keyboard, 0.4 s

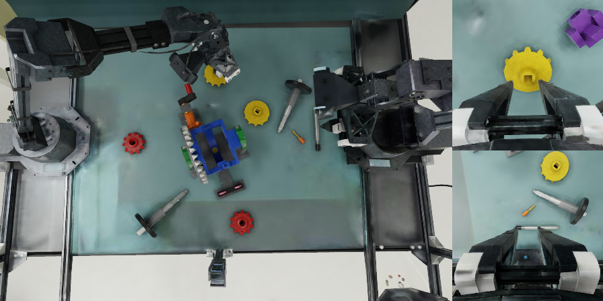R 227 565 167, -25 97 0, -1 -1 100, 29. L -14 747 371, 4 100 1, -65 2 76, 35. Camera 797, 2 99 16, 100 -2 0

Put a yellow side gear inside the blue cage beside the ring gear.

R> x1 L> f9
